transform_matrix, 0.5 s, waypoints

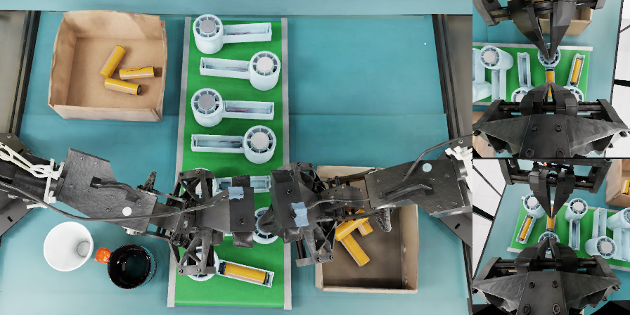R -73 -64 97, -12 65 -75, 98 17 0, 0. L -78 16 95, 1 -43 -90, -100 -5 1, 0. Camera -156 -17 781, 27 1 -96, 2 -100 -1
right matrix: -0.128 0.985 -0.118 -0.073 0.736 0.174 0.654 -0.064 0.664 -0.003 -0.747 0.097; gripper: 0.000
left matrix: 0.049 -0.999 0.013 -0.078 -0.900 -0.050 -0.432 0.016 0.433 0.009 -0.902 0.095; gripper: 0.000

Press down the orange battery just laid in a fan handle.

right matrix: -0.127 0.986 -0.112 -0.072 0.751 0.169 0.638 -0.068 0.648 -0.003 -0.761 0.090
left matrix: 0.049 -0.999 0.018 -0.079 -0.905 -0.052 -0.423 0.024 0.423 0.004 -0.906 0.065
